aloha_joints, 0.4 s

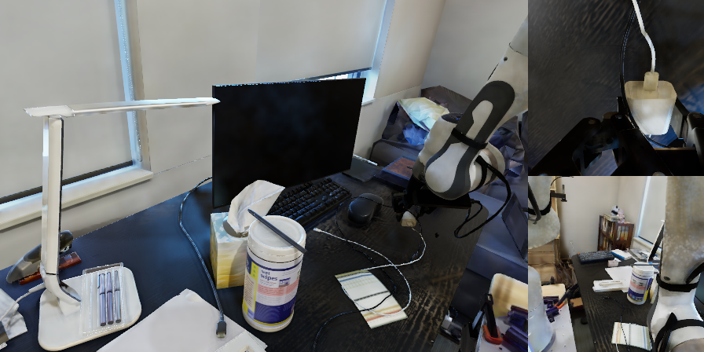R joints -48 30 -3 -136 -25 180 29, 366 -401 45, 13 -20 -97, 81 59 -2, 42. Camera 238 546 575, 51 -73 -46, -79 -60 8
[-0.840, 0.518, -0.044, -2.379, -0.432, 3.148, 0.511, 0.48]

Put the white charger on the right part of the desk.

[-0.780, 0.615, -0.086, -2.327, -0.417, 3.212, 0.556, 0.10]
